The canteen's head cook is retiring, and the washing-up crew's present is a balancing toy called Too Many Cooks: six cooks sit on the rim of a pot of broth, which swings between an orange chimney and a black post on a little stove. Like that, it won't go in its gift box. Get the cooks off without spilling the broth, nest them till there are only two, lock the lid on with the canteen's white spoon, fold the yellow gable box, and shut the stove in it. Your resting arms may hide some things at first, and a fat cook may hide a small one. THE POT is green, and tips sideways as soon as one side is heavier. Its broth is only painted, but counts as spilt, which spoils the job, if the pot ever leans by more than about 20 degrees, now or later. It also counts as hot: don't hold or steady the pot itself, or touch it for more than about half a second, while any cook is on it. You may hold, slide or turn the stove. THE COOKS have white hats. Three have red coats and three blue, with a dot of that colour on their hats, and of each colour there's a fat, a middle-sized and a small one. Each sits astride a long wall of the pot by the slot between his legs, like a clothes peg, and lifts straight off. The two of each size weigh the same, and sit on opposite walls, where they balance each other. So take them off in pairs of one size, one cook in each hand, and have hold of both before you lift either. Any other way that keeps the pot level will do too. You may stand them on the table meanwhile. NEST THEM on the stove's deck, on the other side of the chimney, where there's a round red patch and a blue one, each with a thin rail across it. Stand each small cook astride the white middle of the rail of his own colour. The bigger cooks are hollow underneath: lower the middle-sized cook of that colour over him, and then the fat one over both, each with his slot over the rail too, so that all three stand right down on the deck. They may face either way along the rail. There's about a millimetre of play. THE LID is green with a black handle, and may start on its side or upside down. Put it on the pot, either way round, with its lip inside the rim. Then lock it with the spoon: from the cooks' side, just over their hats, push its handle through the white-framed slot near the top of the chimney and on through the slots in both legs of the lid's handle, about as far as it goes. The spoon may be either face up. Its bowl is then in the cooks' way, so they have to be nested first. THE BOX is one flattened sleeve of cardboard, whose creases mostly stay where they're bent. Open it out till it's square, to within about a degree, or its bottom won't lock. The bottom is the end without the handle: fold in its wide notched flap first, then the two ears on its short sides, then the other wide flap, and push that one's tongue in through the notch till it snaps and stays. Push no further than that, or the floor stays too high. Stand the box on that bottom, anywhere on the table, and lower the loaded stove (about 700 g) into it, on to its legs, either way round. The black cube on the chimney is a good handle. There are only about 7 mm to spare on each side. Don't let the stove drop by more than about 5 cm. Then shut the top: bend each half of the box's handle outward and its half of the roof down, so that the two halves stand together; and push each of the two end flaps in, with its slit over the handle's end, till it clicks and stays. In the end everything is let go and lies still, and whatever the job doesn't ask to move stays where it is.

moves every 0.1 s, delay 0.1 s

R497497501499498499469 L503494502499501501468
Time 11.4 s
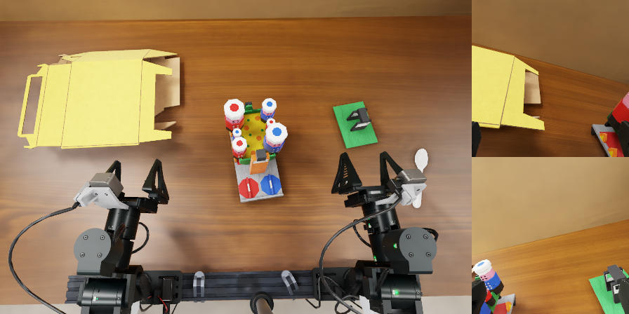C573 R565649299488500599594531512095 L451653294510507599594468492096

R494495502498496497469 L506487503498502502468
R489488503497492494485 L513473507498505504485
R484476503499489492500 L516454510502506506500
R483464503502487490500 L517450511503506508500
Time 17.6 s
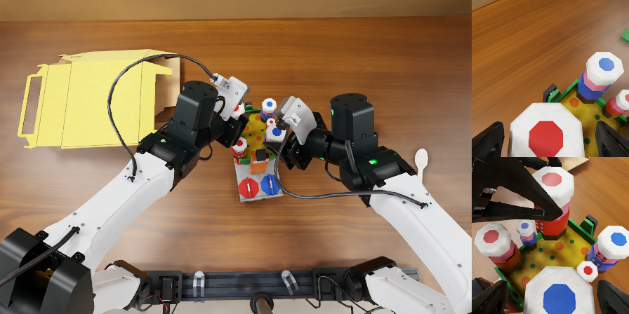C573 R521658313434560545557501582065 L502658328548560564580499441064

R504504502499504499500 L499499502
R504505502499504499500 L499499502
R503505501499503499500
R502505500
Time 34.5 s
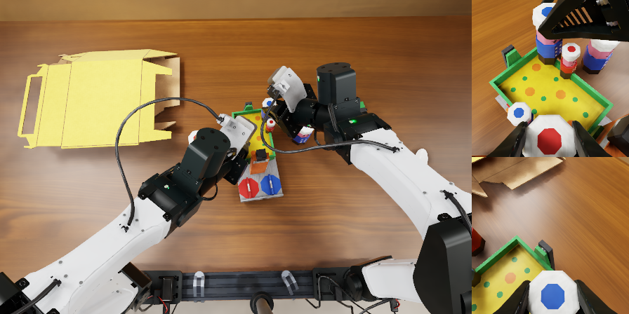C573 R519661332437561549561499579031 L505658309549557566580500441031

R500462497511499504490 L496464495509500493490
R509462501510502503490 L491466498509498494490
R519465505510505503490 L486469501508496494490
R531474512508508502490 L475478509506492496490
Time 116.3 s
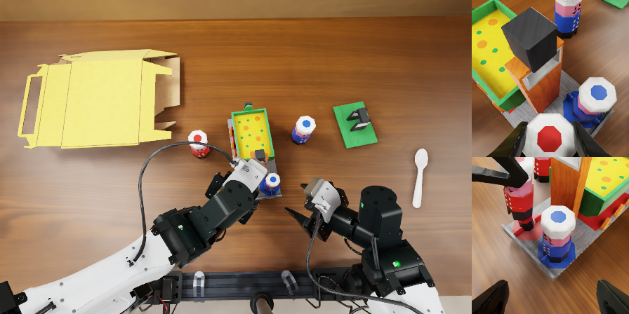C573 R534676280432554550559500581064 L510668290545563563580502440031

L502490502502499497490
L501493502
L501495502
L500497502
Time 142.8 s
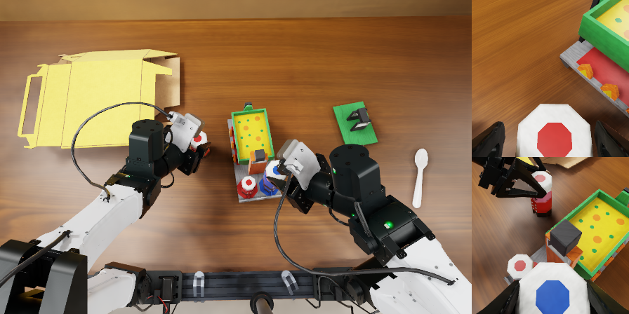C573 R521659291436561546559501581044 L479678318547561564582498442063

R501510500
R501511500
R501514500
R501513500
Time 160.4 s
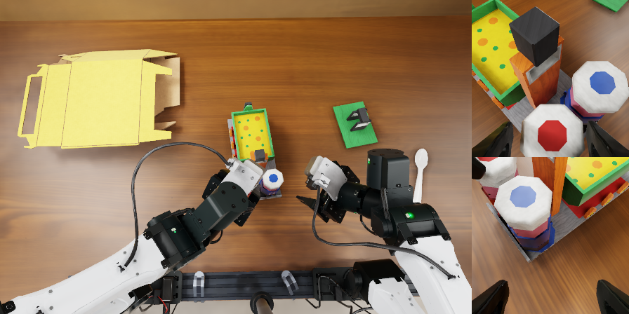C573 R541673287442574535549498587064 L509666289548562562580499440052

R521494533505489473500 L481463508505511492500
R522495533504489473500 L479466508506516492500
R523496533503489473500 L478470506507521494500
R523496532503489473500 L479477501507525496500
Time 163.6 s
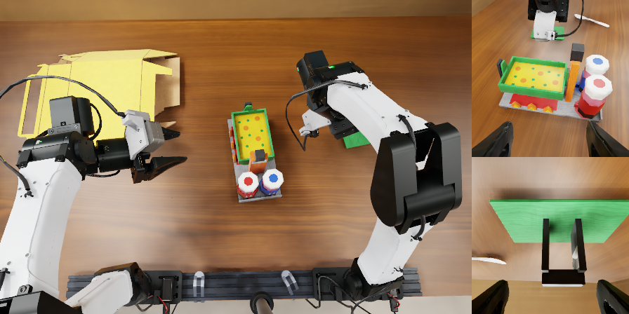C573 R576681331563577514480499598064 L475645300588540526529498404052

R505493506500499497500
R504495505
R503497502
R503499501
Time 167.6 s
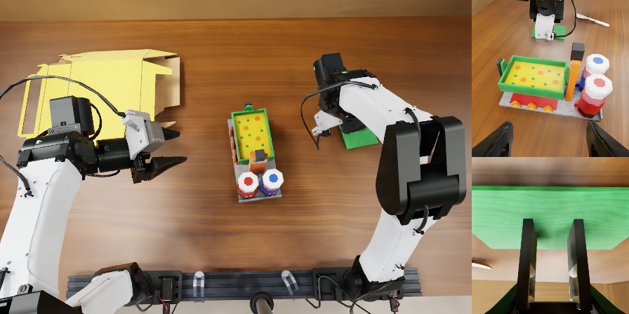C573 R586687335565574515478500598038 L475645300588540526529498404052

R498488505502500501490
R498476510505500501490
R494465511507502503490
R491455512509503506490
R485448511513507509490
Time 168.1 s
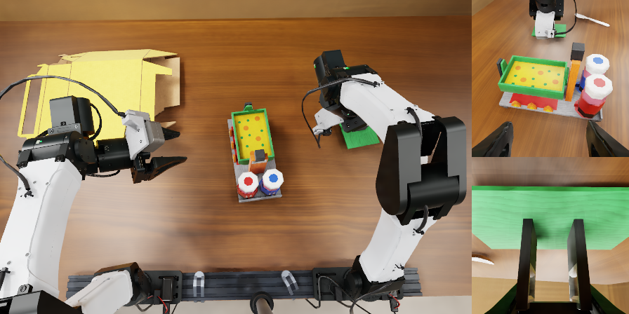C573 R585684335564576512479503598038 L475645300588540526529498404052

R479442511518511512490
R477440511521515514490
R474441510523518515490
R473445509523519516490
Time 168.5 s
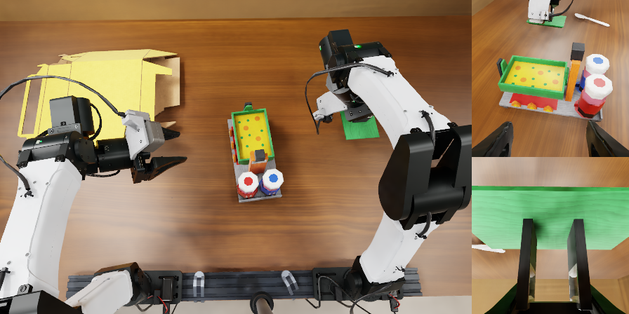C573 R582672336559580510490495599038 L475645300588540526529498404052

R473447507523520517490
R474454506521521517490
R473461506520521517490
R472469505519522517490
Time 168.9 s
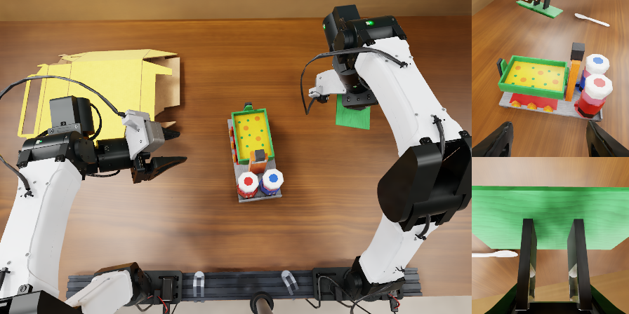C573 R576660336550586511511481597038 L475645300588540526529498404052

R472477504517522518490
R472485504516522518490
R472491505516523518490
R471494503514523518490
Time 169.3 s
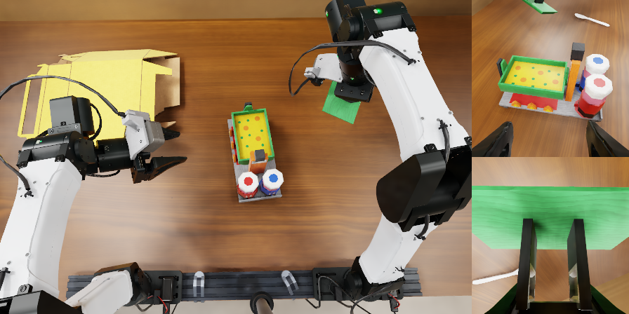C573 R571656337540591513535472589038 L475645300588540526529498404052

R470493503514523518490
R470493503513524518490
R470493501511524518490
R470492500510524518490
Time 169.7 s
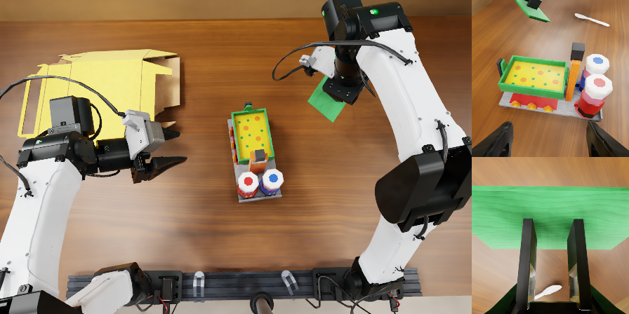C573 R563658337529595513561472574038 L475645300588540526529498404052

R470492500509524519490
R470491500509525519490
R470491500508525519490
R469490498506525518490
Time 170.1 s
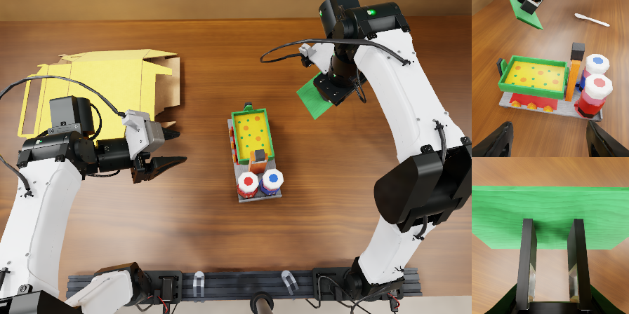C573 R558659336519597512578478559038 L475645300588540526529498404052

R469490497505525518490
R469489497505525518490
R469489497504525518490
R470489496503525518490
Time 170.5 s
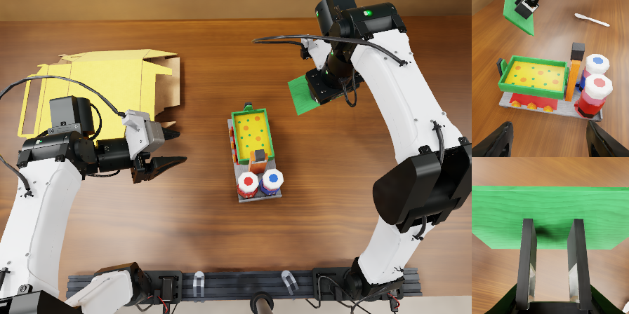C573 R551660336508599511592489537038 L475645300588540526529498404052

R469488495502525518490
R470488494500525518490
R469487493499525518490
R469486493499525518490
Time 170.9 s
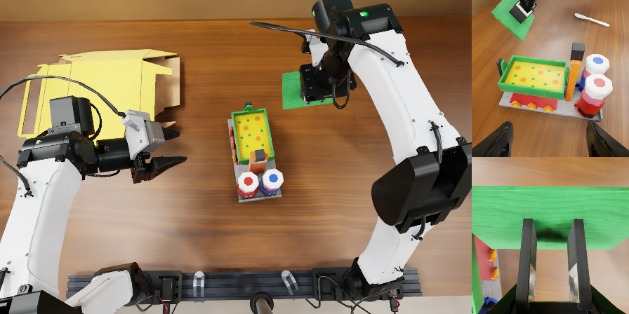C573 R545660335497600509599502513038 L475645300588540526529498404052

R469485493498525518490
R470485492497524518490
R470483492497524517490
R470482491496524517490
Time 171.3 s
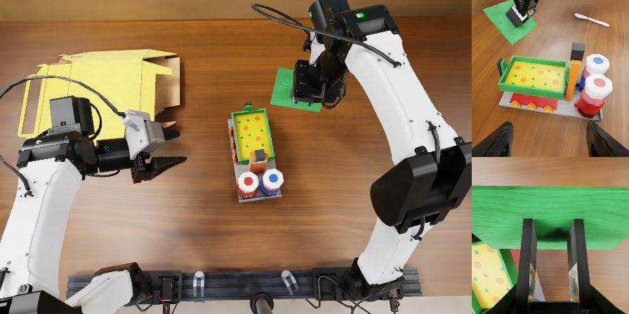C573 R538660334484598506597517485038 L475645300588540526529498404052

R470481490495524517490
R470480490494524517490
R471479490493524517490
R471478490493523517490
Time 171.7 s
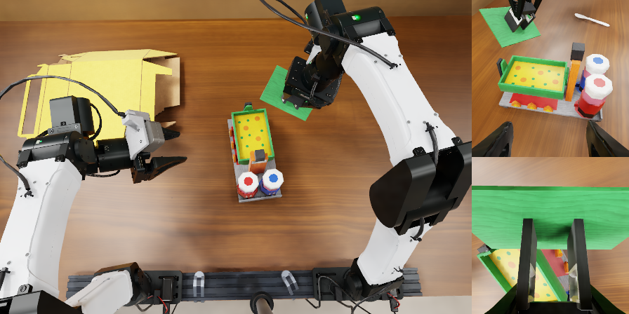C573 R531659333473596503588526460038 L475645300588540526529498404052

R471478489492523516490
R474479488490523515490
R476480488489522515490
R477482487488522514490
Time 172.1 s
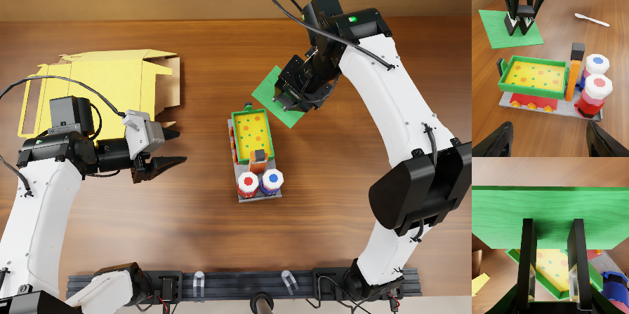C573 R526658331463593500573529438038 L475645300588540526529498404052

R476483485486522514490
R473481484486521514490
R470479483486521515490
R470477483486520515490
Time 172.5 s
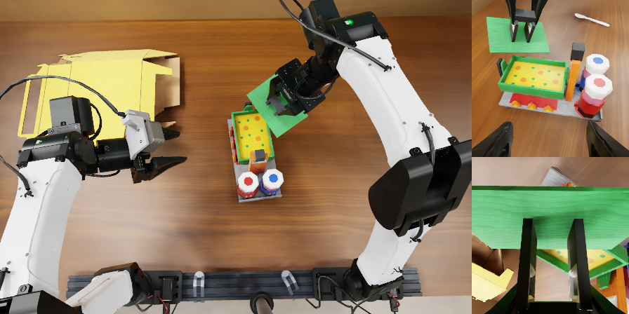C573 R521658328454589495554524419038 L475645300588540526529498404052

R473476483485520515490
R474477485484519514490
R475479485484519514490
R477483487484519513490
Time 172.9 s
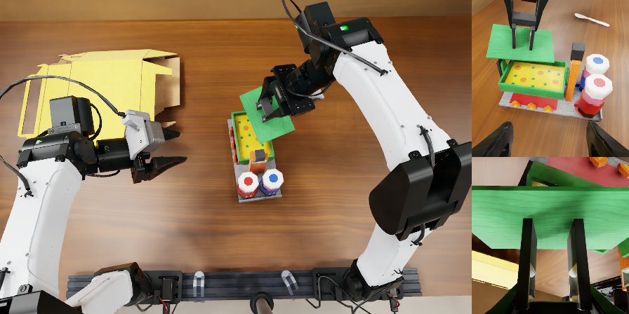C573 R516656326445583492537516408038 L475645300588540526529498404052

R481487487483519512490
R486488489487514509490
R489489491492509507490
R491489494496506505490
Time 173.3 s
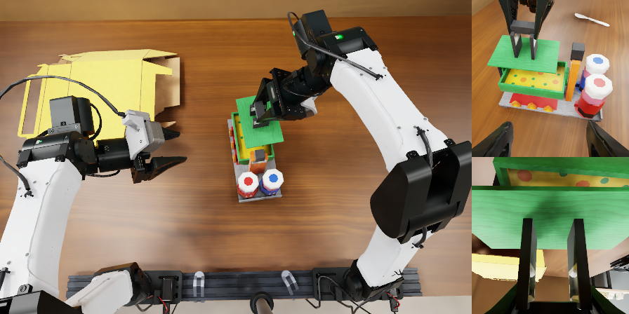C573 R512658324438578490518502402038 L475645300588540526529498404052

R493491495498504505490
R494492495499504505490
R494490494500502504490
R496489494500502503490
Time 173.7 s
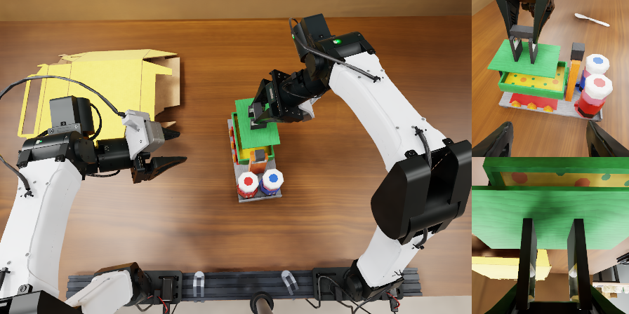C573 R511659324436576491514500401038 L475645300588540526529498404052

R496489494
R496489494
R496489494
R496489494
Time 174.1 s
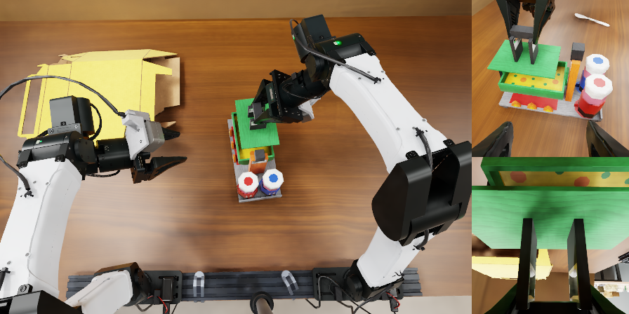C573 R511659324436576491513499401038 L475645300588540526529498404052

R496490496
R496491497
R496494498
R497497499
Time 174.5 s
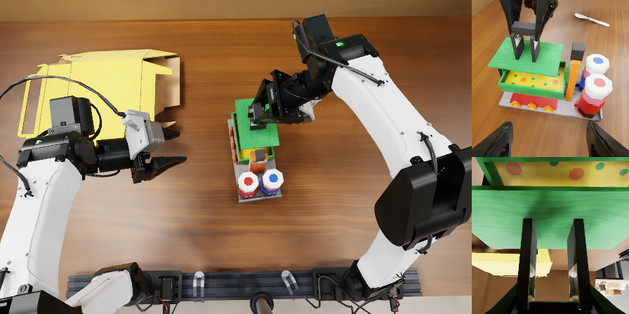C573 R511657323435575492512500401038 L475645300588540526529498404052

hold
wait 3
R500501500
R500502499501500499490
R500504497503500498490
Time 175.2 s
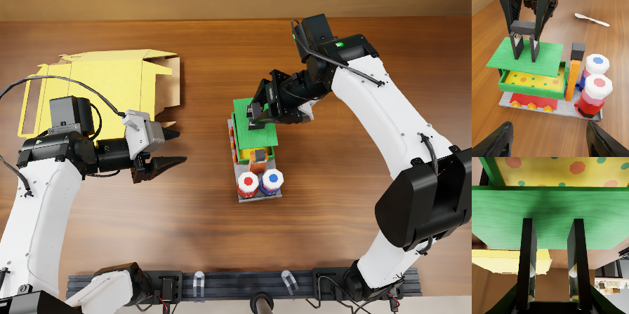C573 R510657323434575492513501401038 L475645300588540526529498404052

R501506496504500497490
R501505494504500498490
R500505494504500498490
R500504495503500498490
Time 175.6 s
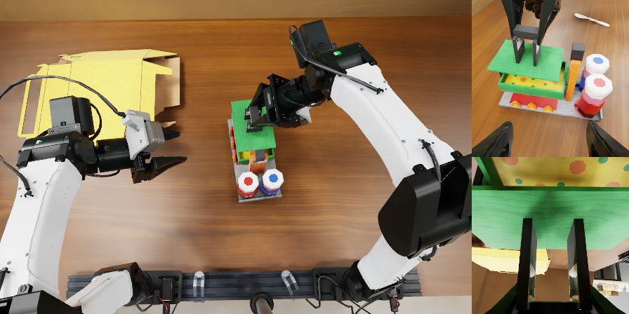C573 R509658321433574494514505401038 L475645300588540526529498404052

R500504496
R500505497502500499490
R502505499
R502504499
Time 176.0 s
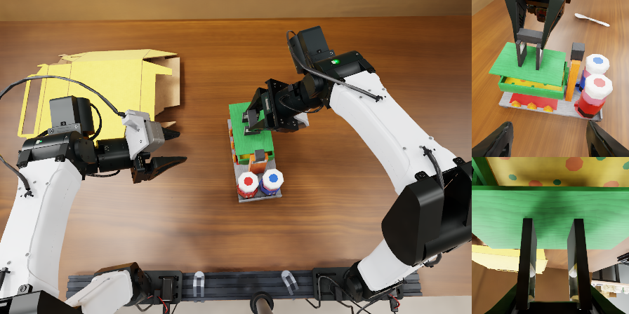C573 R508659319433574495515507401038 L475645300588540526529498404052

R502502501
R502501501
R502501501
R502501501
R502501501
R502501501
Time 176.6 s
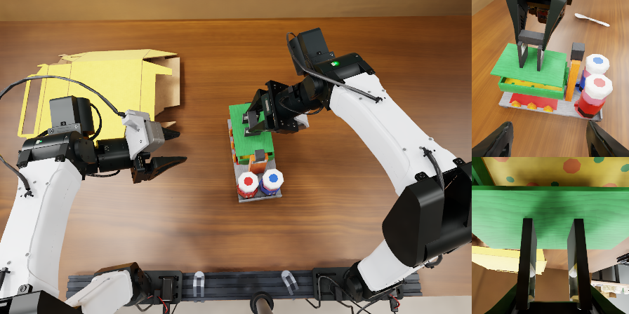C573 R508659319433574495515507401038 L475645300588540526529498404052

R502501501
hold
hold
hold
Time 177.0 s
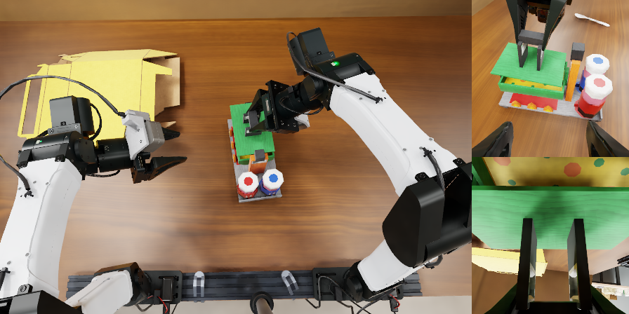C573 R509659319434575496515508401038 L475645300588540526529498404052

hold
R500501500
R501502500
R502504500500501499490
R502506501
R502506500
R502506499500501499490
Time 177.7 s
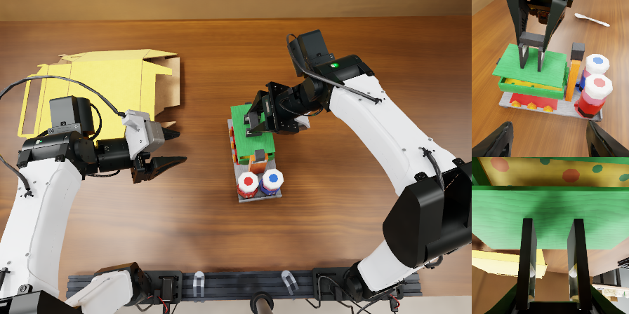C573 R509661319434575496515508401038 L475645300588540526529498404052

R502504498
R502503497
R501501498
hold
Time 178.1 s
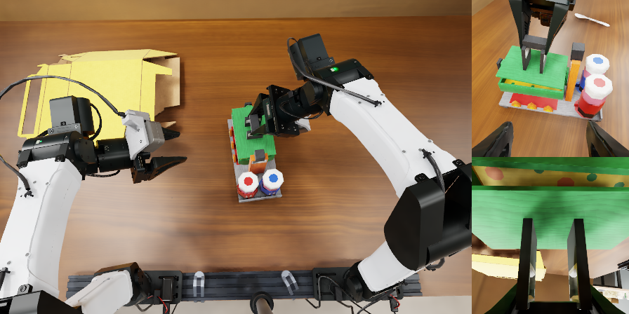C573 R510662318435576497514508401038 L475645300588540526529498404052

hold
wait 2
R499502499499500501490
R497503499
R496500501498500502490
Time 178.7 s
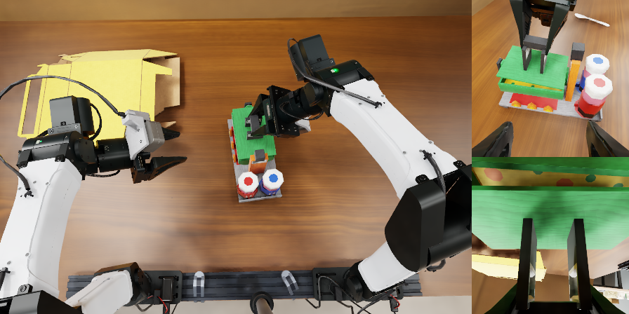C573 R510662318435576497514508401038 L475645300588540526529498404052

R494498503498499503490
R492496505499499504490
R492496505499499504490
R492497506496499503490
R493498507493499503490
R494502507492499502490
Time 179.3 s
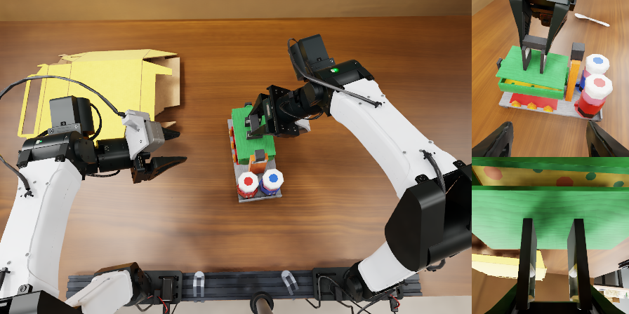C573 R509662318435576496513507401038 L475645300588540526529498404052

R496509506493499501490
R497510506494500501490
R498511505495500501490
R499512504496500500490
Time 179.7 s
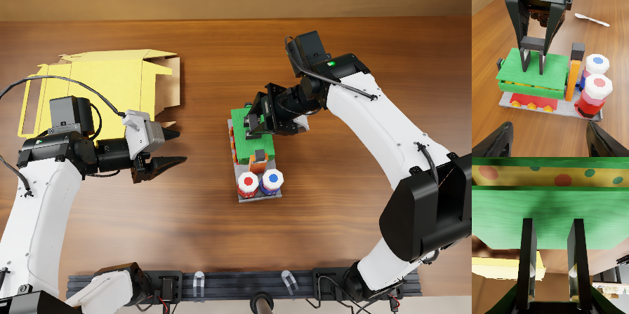C573 R509662319435576493514502401038 L475645300588540526529498404052

R500514503496500500490
R500514503496500500490
R500514502496500500490
R500513502496500500490
R500513502495500500490
R500514502495500500490
R500514502496500500490
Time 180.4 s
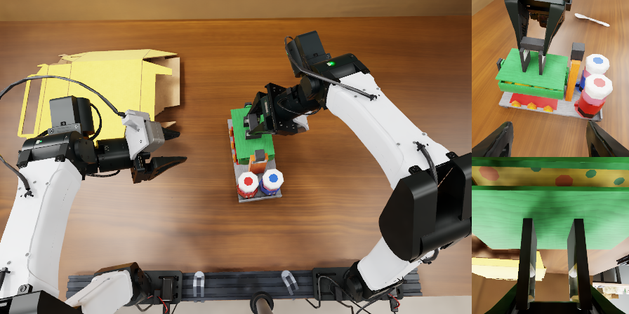C573 R509663319435576492514502401038 L475645300588540526529498404052

R500510502496500500490
R500504501
R500504501
R500503501
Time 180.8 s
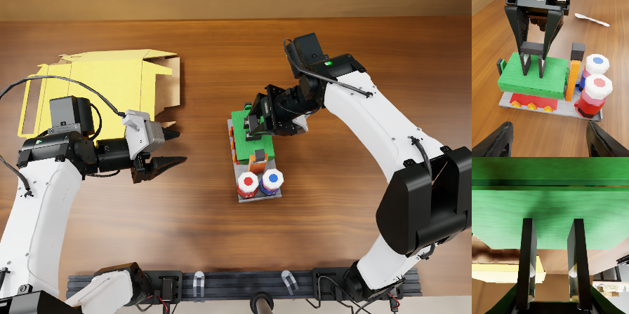C573 R509665319434575491513499401038 L475645300588540526529498404052

R499503500
R499503500
R499503500
R499502501
R499501501
hold
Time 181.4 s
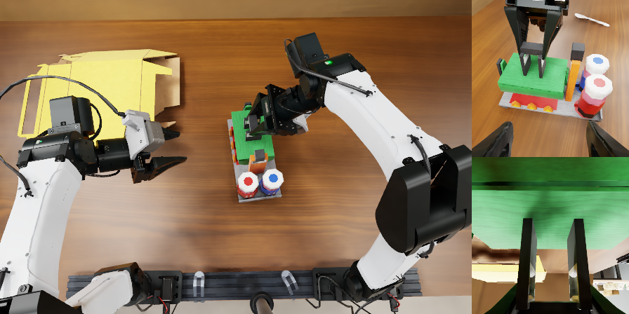C573 R509665319434575490513498401038 L475645300588540526529498404052

R499500501500499498490
R499502502
R499503503
R500504501
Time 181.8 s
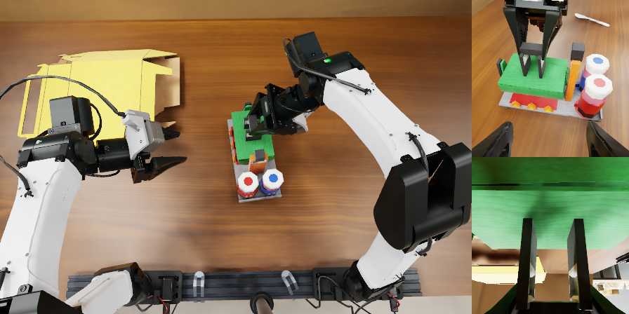C573 R509665320435575489513497401038 L475645300588540526529498404052

R500505500
R500505500
R500505500
R500505500
R500505500
R500505500
R500505500
R500505500
R500505500
R500505500500500499519 L501505492499500499500
R500505500500500499519 L502510485497499498500
R502493501501500499513 L500512476499499496500
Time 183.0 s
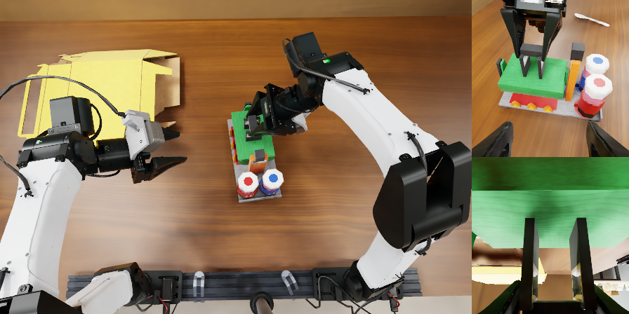C573 R509668320435576489514497401055 L475647298588540526530496405052

R503477504504500501500 L499507471502499494500
R511464507506499501500 L498504466506500492500
R518454510508499502500 L499504460508501491500
R529455515513498500500 L500502472509501493500
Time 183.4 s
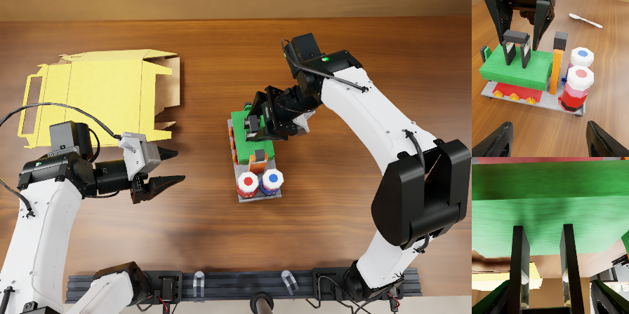C573 R511665318438577485516494401056 L473651287589535527532490406052

R539461520516498498500 L502498488511502497500
R531468517515498498500 L503496497509502498500
R532472517518495497500 L503498497505501498500
R537475517519493496500 L502499497503501498500
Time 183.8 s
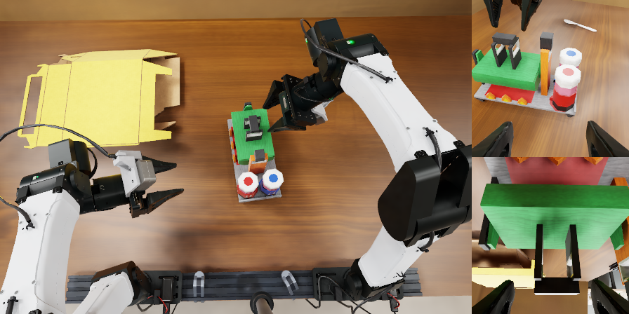C573 R520661322441580489518500402056 L473650285590532528531496405052

R532476515518495497500 L502499496
R536477516519494496500 L501499498
R540478513519492494500 L501499498
R543477514520491494500
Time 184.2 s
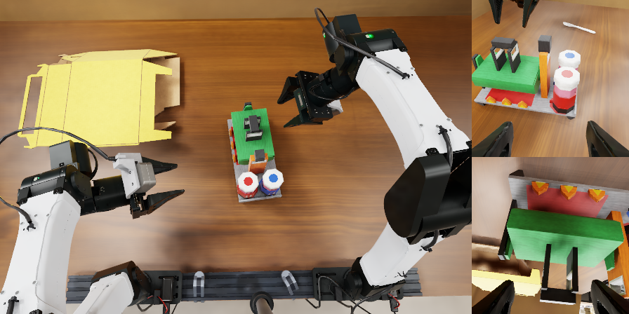C573 R530662326445583494525509404056 L474650284591530528530499405052

R547476515521490492500
R548476513521489491500
R548476511521489491500
R550476509520488490500
